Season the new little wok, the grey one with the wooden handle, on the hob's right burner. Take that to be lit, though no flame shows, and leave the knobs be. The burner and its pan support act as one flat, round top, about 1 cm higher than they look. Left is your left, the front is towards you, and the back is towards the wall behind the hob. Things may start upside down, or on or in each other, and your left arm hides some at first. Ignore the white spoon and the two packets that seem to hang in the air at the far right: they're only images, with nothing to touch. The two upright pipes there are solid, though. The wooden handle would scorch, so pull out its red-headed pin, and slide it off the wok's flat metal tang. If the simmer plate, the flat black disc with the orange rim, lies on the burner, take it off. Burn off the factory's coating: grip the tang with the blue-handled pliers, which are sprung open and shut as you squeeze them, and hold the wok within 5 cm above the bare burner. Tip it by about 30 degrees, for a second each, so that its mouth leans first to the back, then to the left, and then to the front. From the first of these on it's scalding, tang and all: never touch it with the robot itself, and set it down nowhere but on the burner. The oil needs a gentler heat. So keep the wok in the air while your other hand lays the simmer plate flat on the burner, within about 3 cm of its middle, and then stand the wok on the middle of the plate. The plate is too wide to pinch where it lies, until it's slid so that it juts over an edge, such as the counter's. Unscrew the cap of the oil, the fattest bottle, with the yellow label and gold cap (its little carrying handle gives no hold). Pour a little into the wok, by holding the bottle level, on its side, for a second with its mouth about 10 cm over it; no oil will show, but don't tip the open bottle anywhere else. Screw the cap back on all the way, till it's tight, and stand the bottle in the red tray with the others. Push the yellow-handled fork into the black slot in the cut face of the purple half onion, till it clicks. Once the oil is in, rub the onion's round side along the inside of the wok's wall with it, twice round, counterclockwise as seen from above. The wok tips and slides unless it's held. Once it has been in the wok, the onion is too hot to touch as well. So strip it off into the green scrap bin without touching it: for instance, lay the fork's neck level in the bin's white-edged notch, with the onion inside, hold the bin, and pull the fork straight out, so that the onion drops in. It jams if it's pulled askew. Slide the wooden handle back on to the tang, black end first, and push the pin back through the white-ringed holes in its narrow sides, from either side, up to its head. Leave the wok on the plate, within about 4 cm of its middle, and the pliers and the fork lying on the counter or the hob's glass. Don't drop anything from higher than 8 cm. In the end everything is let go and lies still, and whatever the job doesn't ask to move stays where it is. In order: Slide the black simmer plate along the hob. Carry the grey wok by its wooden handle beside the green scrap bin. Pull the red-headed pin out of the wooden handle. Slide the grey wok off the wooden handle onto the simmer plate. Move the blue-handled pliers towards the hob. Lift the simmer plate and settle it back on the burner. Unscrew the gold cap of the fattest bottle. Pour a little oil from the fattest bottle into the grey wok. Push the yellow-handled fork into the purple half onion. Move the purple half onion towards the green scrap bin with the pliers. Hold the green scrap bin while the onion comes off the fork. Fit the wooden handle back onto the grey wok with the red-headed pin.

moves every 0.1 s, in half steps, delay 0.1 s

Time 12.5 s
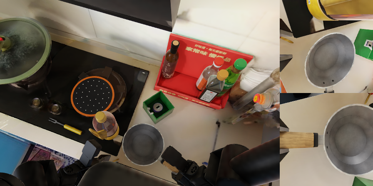C568 R531705255480597516562500579030e581575259 L469706264553578533578471444034e374619214

L522494512473446482500
L524496510471446483500
L522496510469448485500
L522498508469448485500
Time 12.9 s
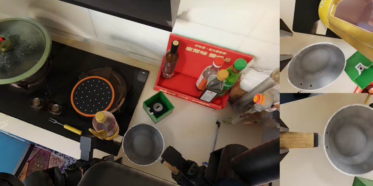C568 R531705255480597516562500579030e581575259 L474706265549579536587454483034e383625201

L522496508469448487500
L521498504467448487500
L523498506467450487500
L522504508470454489500
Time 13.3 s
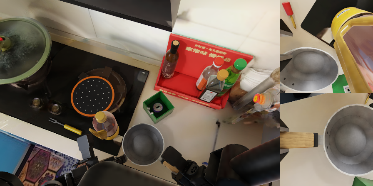C568 R531705255480597516562500579030e581575259 L477706265543584533581448527034e396629192

L522506510474460490500
L521520515485476495500e514526522
L523532516495490497500e490528544
L521538515
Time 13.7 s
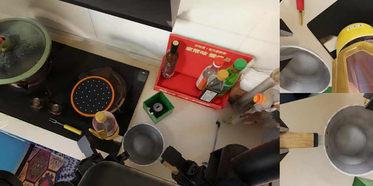C568 R531705255480597516562500579030e581575259 L481709267539587530569451553034e405634189

L521534515
L512518512500502500466
L507504507500500500466e491508518
L503498504502500500477e488502514
